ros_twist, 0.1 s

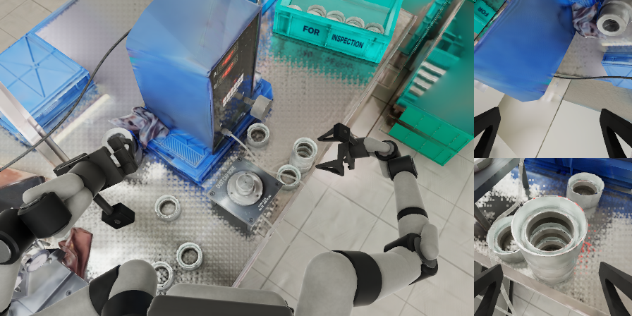R 503 -232 84, 7 85 -52, 100 -9 -1, 88. L 281 238 446, 78 -4 -62, -29 86 -42, 89. Camera -38 -20 1115, 44 3 -90, 7 -100 1

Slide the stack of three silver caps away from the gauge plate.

right_twist: {linear: {x: 0.001, y: -0.008, z: -0.034}, angular: {x: -0.01, y: -0.01, z: 0.03}}
right_gripper: {position: 0.090}
left_twist: {linear: {x: 0.000, y: 0.000, z: 0.000}, angular: {x: 0.00, y: 0.00, z: 0.00}}
left_gripper: {position: 0.089}
